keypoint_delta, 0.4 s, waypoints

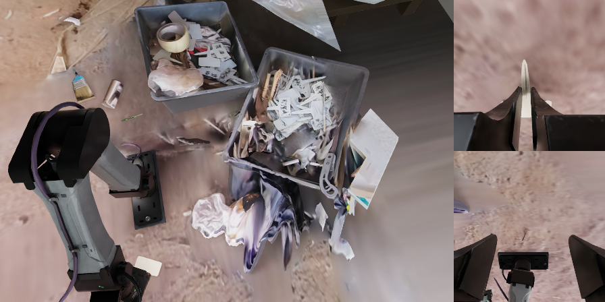R 136 473 -240, 44 89 10, 20 2 -98, 87. L -238 784 -44, -8 96 -25, -96 -1 28, 10. Camera 772, -3 93 36, 100 3 0

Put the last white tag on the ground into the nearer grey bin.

R500500500 L550395496524501490506501505
